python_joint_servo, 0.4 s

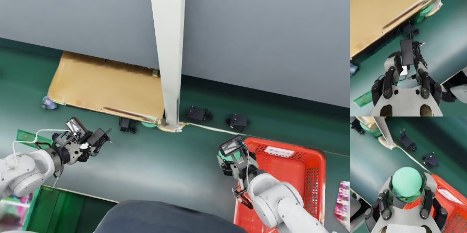R joints -81 -27 63 -136 -40 11 50, 350 -145 147, 54 45 -72, 66 -75 2, 71. L joints 79 12 -31 -128 23 6 6, 291 306 110, 58 -40 -71, -57 -82 0, 31. Camera 204 -1 1004, 25 6 -97, 22 -98 0
right.servo_j([-1.416, -0.467, 1.094, -2.375, -0.699, 0.200, 0.879])
right.gripper.move(0.071)
left.servo_j([1.372, 0.214, -0.549, -2.242, 0.399, 0.102, 0.108])
left.gripper.move(0.031)

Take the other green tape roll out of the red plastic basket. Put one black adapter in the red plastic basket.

right.servo_j([-1.374, -0.808, 0.732, -2.231, -1.092, 0.397, 0.871])
right.gripper.move(0.051)
left.servo_j([1.345, 0.145, -0.643, -2.286, 0.480, 0.035, -0.028])
left.gripper.move(0.010)
